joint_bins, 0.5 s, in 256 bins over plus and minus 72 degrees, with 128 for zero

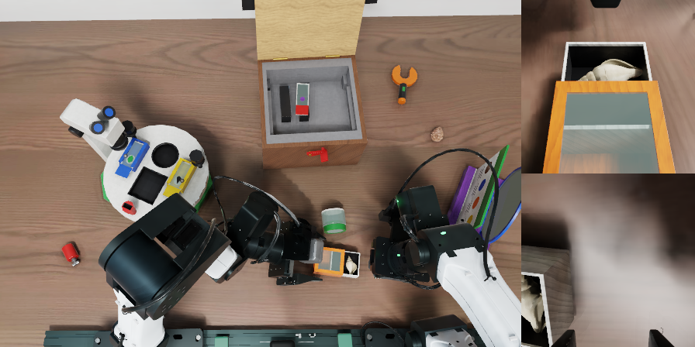R joints 10 65 29 -49 -13 17, 150 -186 49, 3 23 -97, -13 -96 -24, 30. L joints -43 114 27 43 47 34, 168 -70 29, -13 -88 -46, -99 14 1, 78. Camera 19 23 914, 35 2 -94, 0 -100 -2

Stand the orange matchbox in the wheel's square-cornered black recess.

128 128 128 128 128 128 84 128 128 128 128 128 128 199
